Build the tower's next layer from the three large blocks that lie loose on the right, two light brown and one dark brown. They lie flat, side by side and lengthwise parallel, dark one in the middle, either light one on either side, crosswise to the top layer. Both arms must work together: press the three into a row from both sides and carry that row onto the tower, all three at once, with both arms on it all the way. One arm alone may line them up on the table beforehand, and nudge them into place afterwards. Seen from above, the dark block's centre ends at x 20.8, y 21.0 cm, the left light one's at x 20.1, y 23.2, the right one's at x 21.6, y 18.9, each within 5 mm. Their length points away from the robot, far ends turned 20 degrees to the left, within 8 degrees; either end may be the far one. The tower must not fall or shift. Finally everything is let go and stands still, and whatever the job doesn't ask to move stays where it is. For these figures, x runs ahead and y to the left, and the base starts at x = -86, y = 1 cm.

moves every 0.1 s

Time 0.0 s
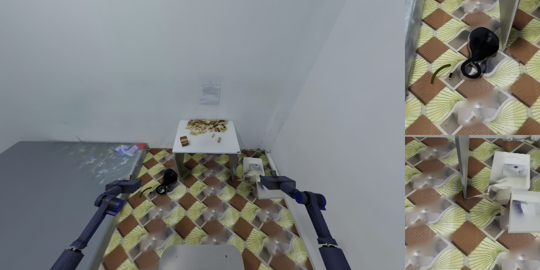C541 R601691368499565576600500502083e609650226 L388697363498570572600502501082e386649223 E500541

E500609
R500498502 L498501498 E500609
R501498502 L497501498 E500563
R500499502 L498501499 E500515
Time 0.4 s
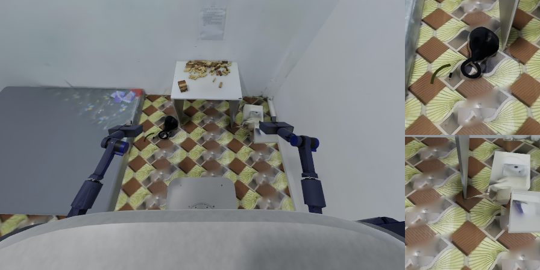C563 R601683369498565576600500502083e609641227 L388689363498570572600502501082e386641223 E500563

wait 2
B505500500
B510499500
B515499500
B518499499
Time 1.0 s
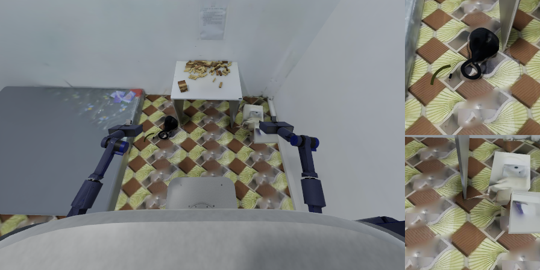C563 R601683369498565576600500502083e609641226 L388689363498570572600502501082e386641223 E500563

B519498499
B519498500
B519498500
B519498500
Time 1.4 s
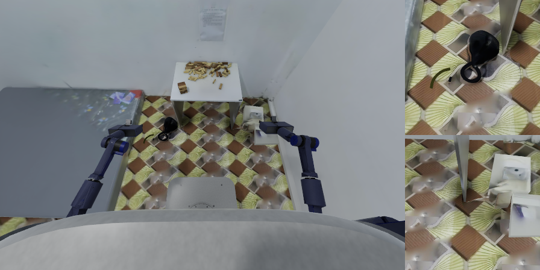C563 R601683369498565576600500502083e609641226 L388689363498570572600502501082e386641223 E500563

B519498500
B519498500
B519498499
B519498499
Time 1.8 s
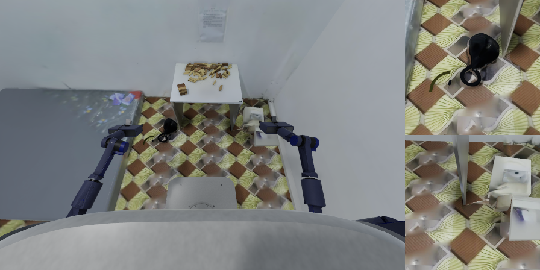C563 R601683369498565576600500502083e609641226 L388689363498570572600502501082e386641223 E500563

B519498500
B519498500
B519498500
B519498499
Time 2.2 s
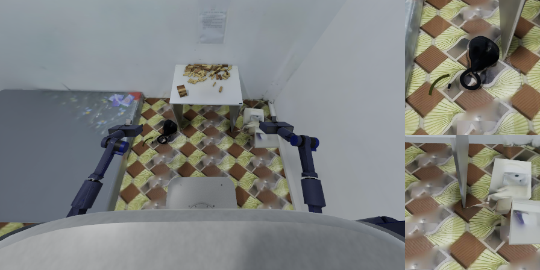C563 R601683369498565576600500502083e609641226 L388689363498570572600502501082e386641223 E500563

B519498499
B519498500
B519497500
B519497500
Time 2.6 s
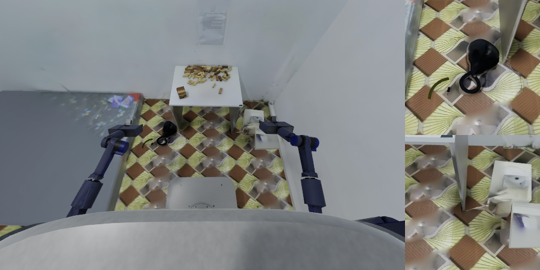C563 R601683369498565576600500502083e609641226 L388689363498570572600502501082e386641223 E500563

B519497499
B519498499
B519498499
B519498499
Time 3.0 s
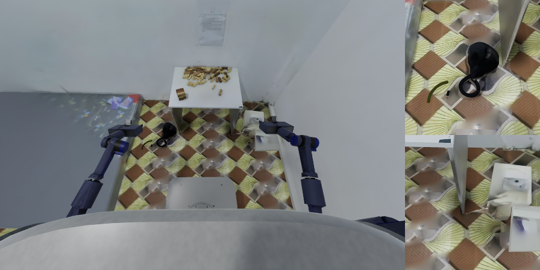C563 R601683369498565576600500502083e609641226 L388689363498570572600502501082e386641223 E500563

B519498500
B519498500
B519498499
B520498499
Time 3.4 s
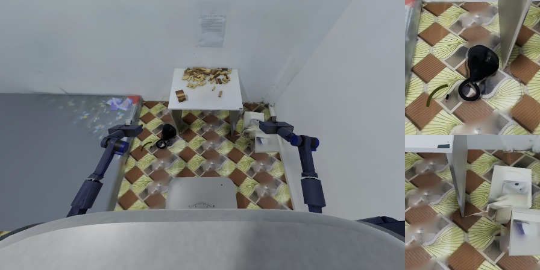C563 R601683369498565576600500502083e609641226 L388689363498570572600502501082e386641223 E500563

B520498500
B520498500
B519498499
B519498500
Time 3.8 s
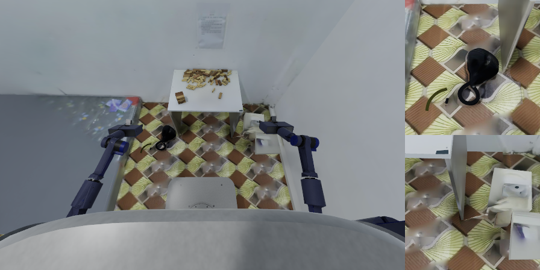C563 R601683369498565576600500502083e609641226 L388689363498570572600502501082e386641223 E500563

B519498500
B519498499
B519498499
B519498500
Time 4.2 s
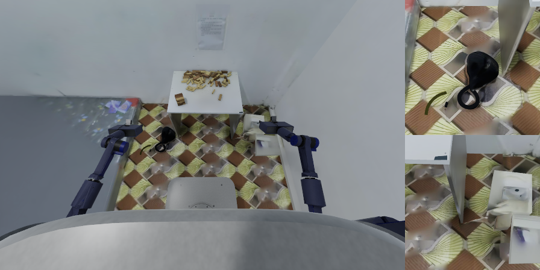C563 R601683369498565576600500502083e609641226 L388689363498570572600502501082e386641223 E500563

B519498500
B519498499
B519497500
B519497500
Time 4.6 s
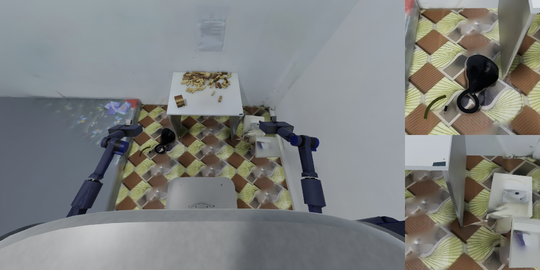C563 R601683369498565576600500502083e609641226 L388689363498570572600502501082e386641223 E500563

B519497499
B519498499
B519498500
B519498500
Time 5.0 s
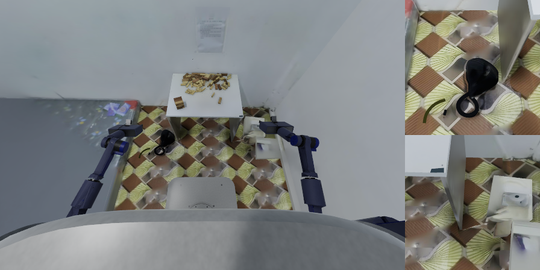C563 R601683369498565576600500502083e609641226 L388689363498570572600502501082e386641223 E500563

B519498499
B519498499
B519498500
B519498500
